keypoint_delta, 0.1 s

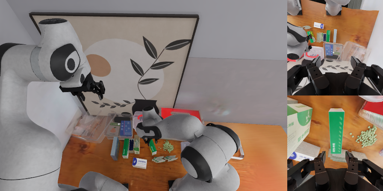R 58 999 377, 11 93 -34, 95 1 32, 48. L -243 458 383, 0 100 1, -100 0 -6, 72. Camera 1139, -1 76 65, 100 1 0

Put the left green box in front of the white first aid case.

R510463472501500501501499500 L500500500496500500504500500
